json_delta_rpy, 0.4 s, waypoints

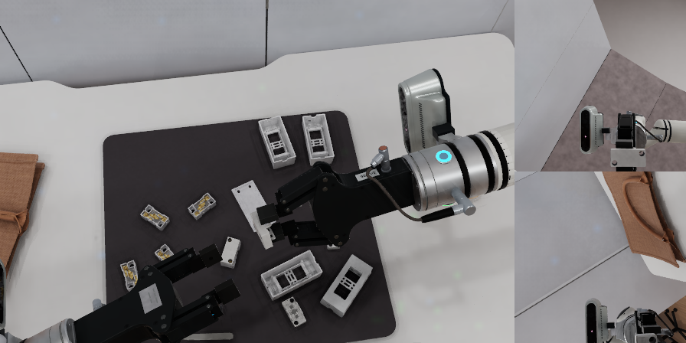R 294 -7 281, -14 98 -14, -46 -19 -87, 20. L 254 53 269, 33 -94 11, -83 -24 50, 49. Camera 92 34 789, 45 -6 -89, -13 -99 0

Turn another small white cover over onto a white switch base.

{"right": {"position": {"x": -1.6, "y": -4.3, "z": 13.1}, "rotation": {"roll": 2.8, "pitch": 0.7, "yaw": 0.0}, "grip": 0.00}, "left": {"position": {"x": 0.0, "y": 0.0, "z": 0.2}, "rotation": {"roll": -0.1, "pitch": 0.0, "yaw": 0.0}, "grip": 0.80}}
